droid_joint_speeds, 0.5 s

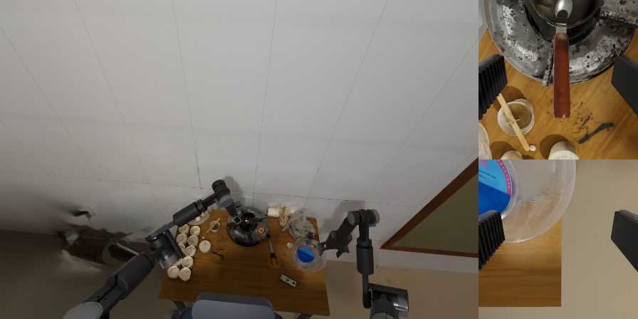R joints -57 62 89 -104 35 136 11, 450 -422 120, -3 0 -100, 1 -100 0, 75. L joints -143 -101 144 -74 -37 99 -5, 581 43 157, 13 -21 -97, -83 -55 1, 75. Camera -56 -5 1300, 67 4 -74, 9 -100 2

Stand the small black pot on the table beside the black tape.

[0.00, 0.00, 0.00, 0.00, 0.00, 0.00, 0.00, 0.00, -0.03, -0.01, 0.05, 0.09, -0.04, -0.03, 0.02, 0.20]
